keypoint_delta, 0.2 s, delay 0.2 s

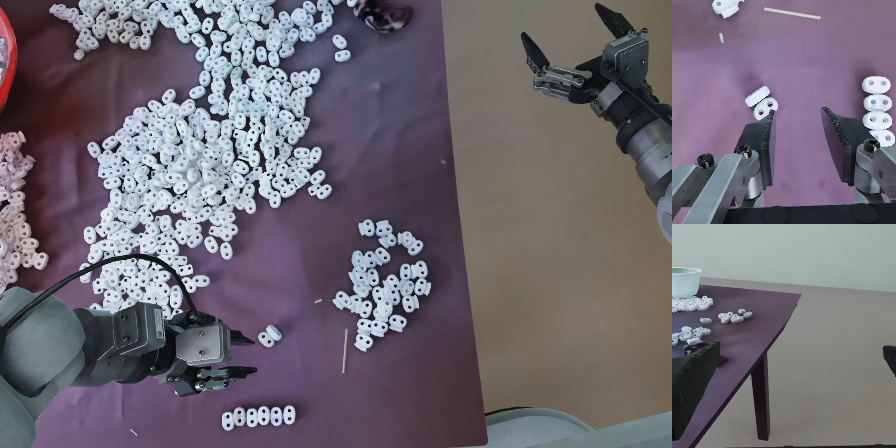R 271 809 484, -39 24 89, 92 -1 40, 100. L -107 919 87, 56 83 4, 14 -5 -99, 29. Camera 965, 0 96 27, 100 0 0

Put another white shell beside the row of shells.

L543487524463523502451526490
